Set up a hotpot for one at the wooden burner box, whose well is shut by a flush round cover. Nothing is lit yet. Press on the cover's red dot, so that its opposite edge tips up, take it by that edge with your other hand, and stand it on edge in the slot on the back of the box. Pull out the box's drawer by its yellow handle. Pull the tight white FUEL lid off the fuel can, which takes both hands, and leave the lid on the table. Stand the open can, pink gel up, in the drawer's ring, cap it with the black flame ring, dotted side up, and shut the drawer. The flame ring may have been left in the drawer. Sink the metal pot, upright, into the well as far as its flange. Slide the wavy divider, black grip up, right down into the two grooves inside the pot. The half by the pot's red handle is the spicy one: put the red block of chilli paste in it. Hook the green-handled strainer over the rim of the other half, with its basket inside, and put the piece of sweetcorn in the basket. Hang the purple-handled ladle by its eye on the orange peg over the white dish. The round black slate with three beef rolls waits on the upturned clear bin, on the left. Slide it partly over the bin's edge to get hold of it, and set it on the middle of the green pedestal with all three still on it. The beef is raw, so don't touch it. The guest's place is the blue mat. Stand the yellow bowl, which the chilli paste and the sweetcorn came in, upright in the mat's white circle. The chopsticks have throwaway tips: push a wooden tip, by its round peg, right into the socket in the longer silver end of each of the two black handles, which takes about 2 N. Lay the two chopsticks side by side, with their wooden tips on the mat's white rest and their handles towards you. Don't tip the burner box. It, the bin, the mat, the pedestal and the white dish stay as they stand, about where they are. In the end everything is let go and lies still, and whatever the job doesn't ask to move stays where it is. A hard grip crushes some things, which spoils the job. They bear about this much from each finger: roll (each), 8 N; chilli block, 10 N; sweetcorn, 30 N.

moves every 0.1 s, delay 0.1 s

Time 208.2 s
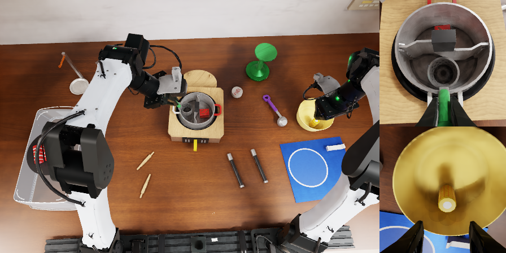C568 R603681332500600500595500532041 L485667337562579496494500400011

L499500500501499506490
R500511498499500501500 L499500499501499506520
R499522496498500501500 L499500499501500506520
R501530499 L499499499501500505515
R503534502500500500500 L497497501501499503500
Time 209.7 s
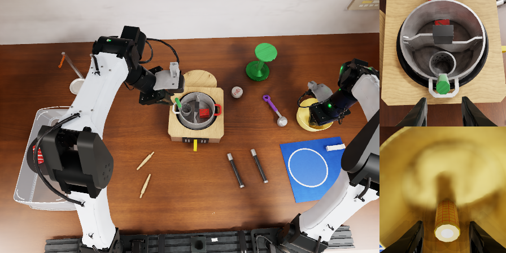C568 R604692331499600499595501531041 L481661336556583496494499400030

R501499502 L491487503502501498500
R501499502 L492490503
R501499502 L493492505503501498500
R501499502 L495495505503501498500
R501499502 L496497504
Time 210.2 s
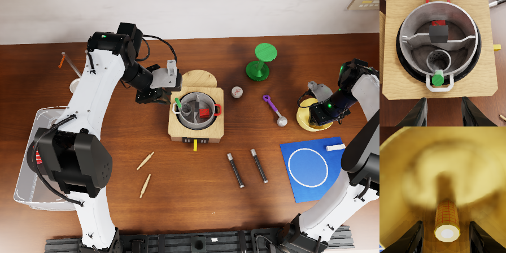C568 R604692331499600499595501531041 L480658336556583495494499400030

R501498502 L496497504
R501498502 L496497504
R501498502 L496497504
L499497503
L501497502
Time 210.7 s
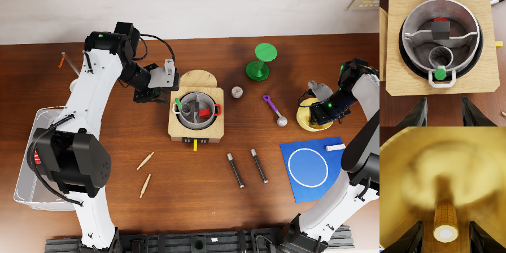C568 R604692332499600500595501531041 L479658336556583496494500400030

L502498500
hold
hold
hold
hold
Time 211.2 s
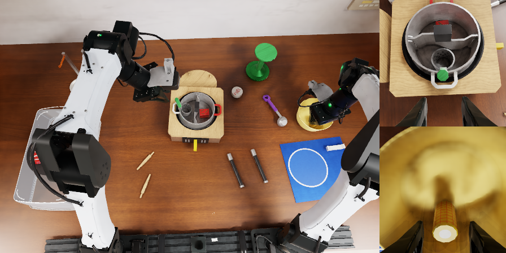C568 R604691332499600500595501531041 L479657337557582497493501400030

R500500499500500500495
R500500499500500500495
R500500499500500500495
R499500499500499500495
R499500499500499500495
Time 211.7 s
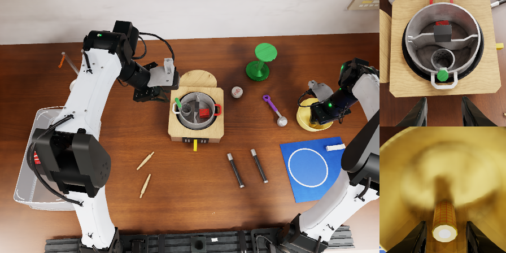C568 R604691332499600500595501531035 L479657337558582497493501400030

R499500499500500500495
R499500499500500500495
R499500499500500500495
R499500499500500500495
R499500499500500500495
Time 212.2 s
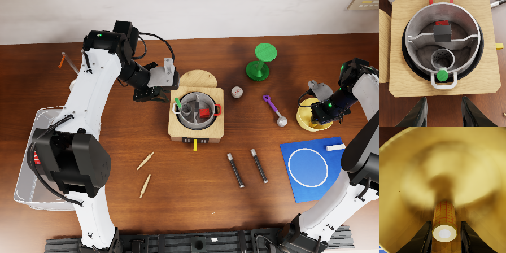C568 R604691332499600500595501532026 L479657337558582497493501400030

R499500499500500500495
R499500499500500500495
hold
hold
R499500499500500500508
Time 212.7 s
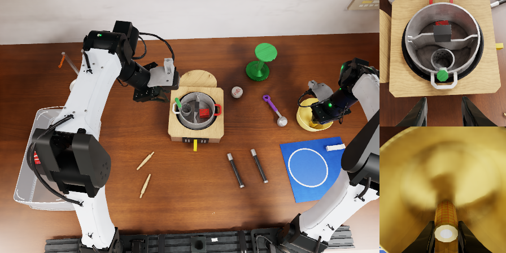C568 R604691332499600500595500532021 L479657337558582497493501400030

hold
hold
hold
hold
R501486503502500499500 L490502501497493503500
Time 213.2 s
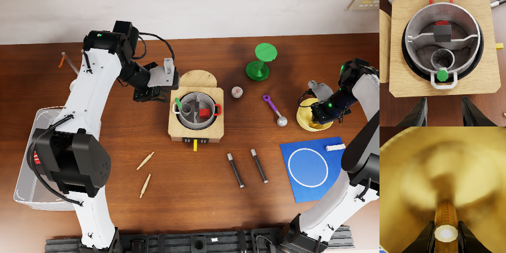C568 R604691332500600500595500532021 L479657337558582497493501400030

R503472507504500499500 L480502501494487505500
R504467509505500498500 L477502501494486505500
R499455516508498498500 L475502501493485506500
R493447518509496497500 L476501500493484506500
R488444517509495498500 L476499500494483506500
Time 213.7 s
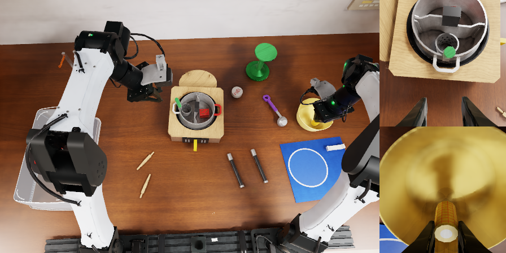C568 R604686332500600500595500532021 L473658338555583499507494400030

R476450513508492499500 L476499500494483505500
R466458508505489501500 L476497499494483505500
R460463504503488502500 L476494500495483505500
R469470506504490502500 L482493499497487505500
R469468509506490502500 L481493498497487505500
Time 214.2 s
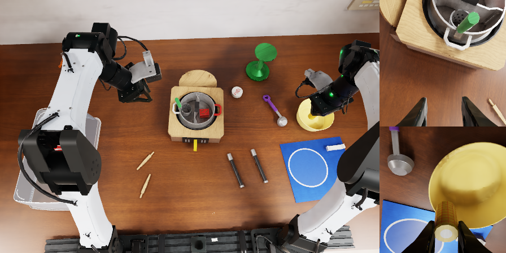C568 R595674332500600501592500540021 L465660339552585501526485404030

R467465509507489502500 L479492497496485505500
R461462510508488502500 L476492497496484505500
R457462511508487502500 L474491496496482505500
R456464510507486502500 L474490496495481506500
R458468509506487502500 L476489496496482506500
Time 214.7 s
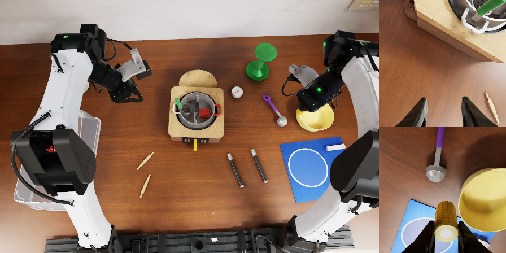C568 R582667333498600502585500552021 L457661339549587503543479412030

R458468507505487503500 L476488496497482505500
R457467506506487503500 L475488496497482505500
R456467507506487503500 L475488496497482505500
R454469505506486503500 L475489495497482506500
R453471504506485503500 L475489494496482506500
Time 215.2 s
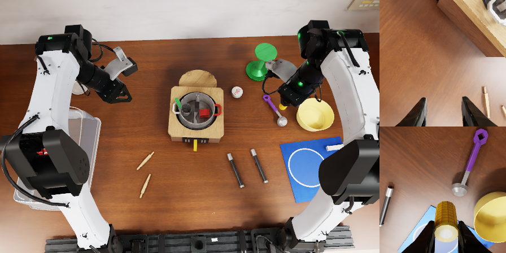C568 R565658334497600503574500568021 L448661339544590506564473428030

R455475503505486503500 L476489493496482506500
R454478504505486503500 L475489493497482505500
R453482506505486503500 L475488493497482506500
R453487506504485503500 L475488493497482506500
R452493504502485503500 L475489492497481506500
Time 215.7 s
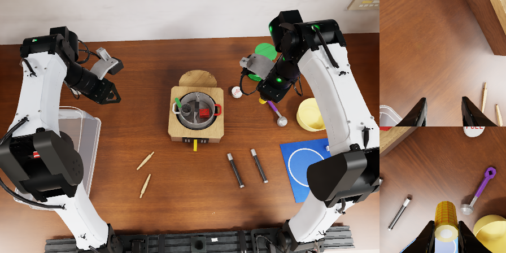C568 R547651334495600509560496580021 L439661337540592507579470446030

R451499501500485502500 L475489492497481506500
R453502499499485502500 L476488492497482505500
R453504499499485502500 L475489492497481505500
R453505500500485502500 L475489491497481506500
R454507500500486502500 L476489491497482506500
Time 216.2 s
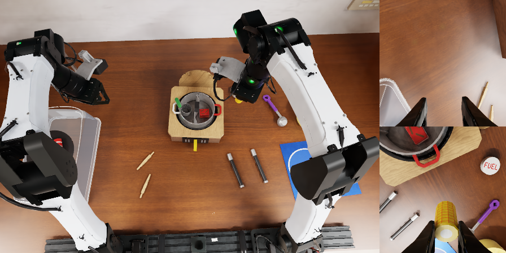C568 R530651334493599509543495590021 L430661335535593509590469468030

R453509500500486502500 L477488489497482506510
R453510502501486502500 L476489489497481506510
R453510504501486503500 L476489488497481506505
R452510506502485503500 L476489488497481506500
R451510506503485503500 L477489488497481506500
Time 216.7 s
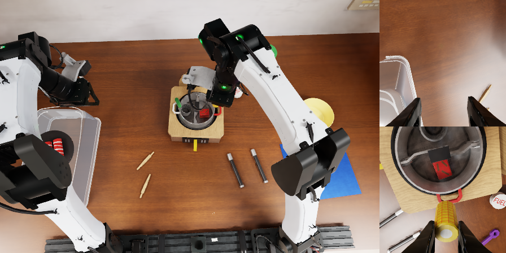C568 R513656333493599507526495596021 L422661333530595510595470492040

R451510506503485504500 L477489487497482506500
R452515503502485503500 L474489485496479506500
R454519502501486502500 L471489483495476506500
R466515500500489502500 L478489486497482506500
R476517502500493502500 L478489485497481507500
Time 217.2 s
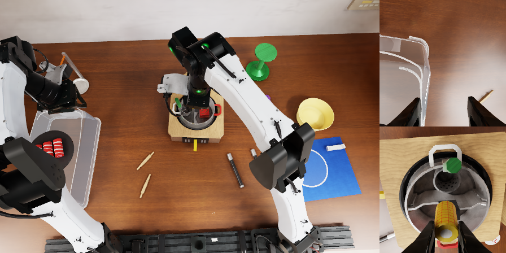C568 R497661334490599509509492599022 L413661329526596510595473518040

R483524504499496502500 L477489484496479507500
R489521502498497501500 L471489481495474507500
R493518497496498500500 L468489479495472507500
R493512496497498500500 L469489478495472507500
R492509497497498501500 L470488477495472508500
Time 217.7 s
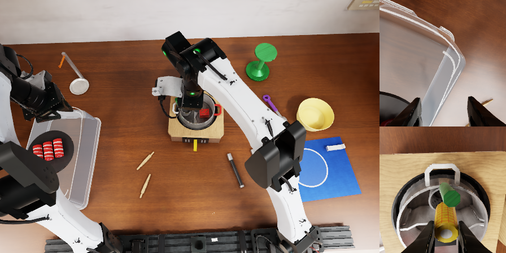C568 R494665336489599510506490599022 L404661324520597510586478546040

R493509497497498501500 L471488476495472508500
R493508497497498501500 L471488476495472508500
R493506497 L472489475495472508500
R494503498 L473489474495472508500
R496499499 L473489473494471508500
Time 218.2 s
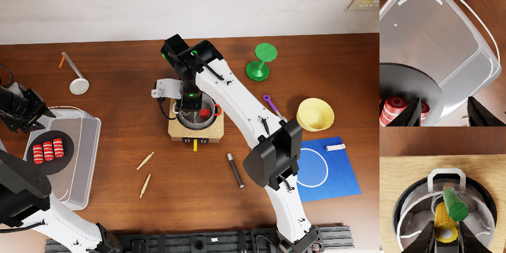C568 R493668335489599507505493600022 L393660317514599509566484574040

R498495501 L473488473495471508500
R499495502 L474488472495471508500
R499496501 L475487472495472508500
L482488478496480508500
L484488481497482508500
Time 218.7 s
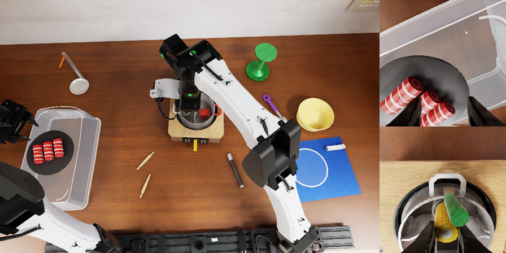C568 R492668336488599508504493600022 L385659310509599505539491592040

L485488482497484508500
L485488481497484508500
L487489483497486507500
L489489484498488507500
L490489485498489506500
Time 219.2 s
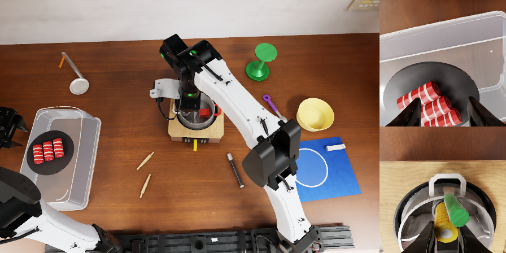C568 R492668335488599508504493600022 L380659305506600503519496598040

L490489485498489506500
L490489486498489506500
L490489486499489506500
L491489488499491506500
L493489490499494506500
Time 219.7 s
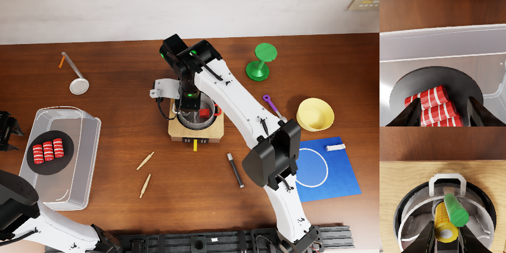C568 R492668335488599508504493600022 L377659302505600502506498600040

L496489492499496506500
L496489493499498506500
L496489492499498506500
L497491493499499505500
L498495495499500504500
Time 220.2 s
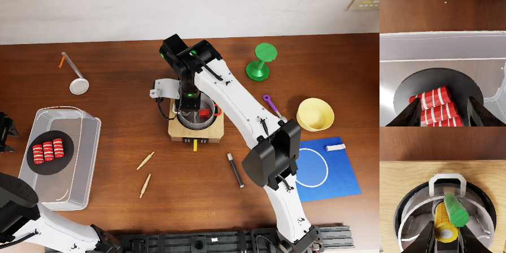C568 R492668335488599508504493600022 L376657301502600502502498600040

L499500497
L499502499
hold
hold
hold
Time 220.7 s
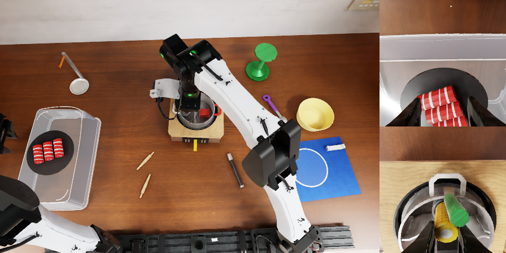C568 R492668335488599508504493600022 L376656299500600500502500600040

R502498502
R503497504
R502497505
R502501504
R503505503
R504506503
